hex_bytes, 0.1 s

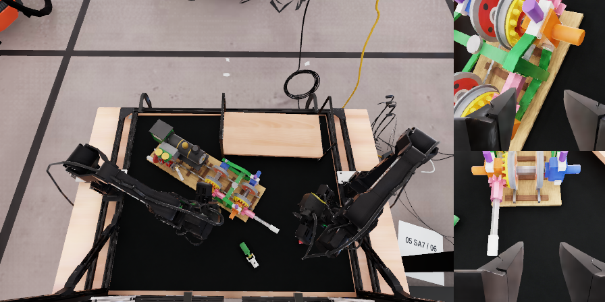R 218 869 188, -53 77 35, 54 -2 84, 28. L -51 944 214, 55 77 33, -10 45 -89, 36. Camera 1043, -1 91 41, 100 1 0

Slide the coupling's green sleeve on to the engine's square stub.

8248327D2800800800A7C80A80C7F97F27F87BA8CB
